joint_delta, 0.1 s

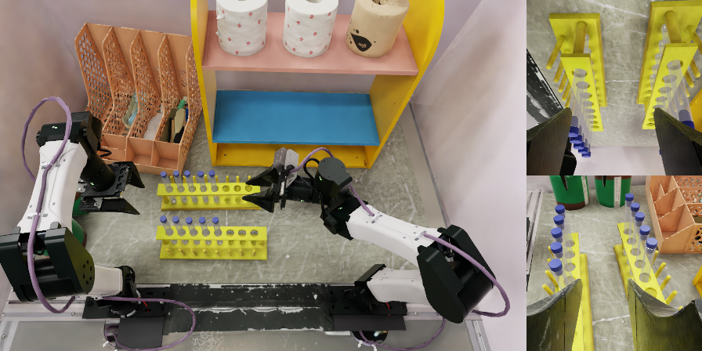R joints 37 71 30 39 -44 0, 212 1 222, 16 99 -1, 99 -16 0, 38. L joints 7 78 71 -85 7 -80, 210 278 178, -1 -13 -99, 100 -2 0, 69. Camera -187 2 942, 52 -4 -85, -2 -100 4

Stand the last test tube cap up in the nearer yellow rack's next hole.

R500500500500500500499 L506499509490501507501
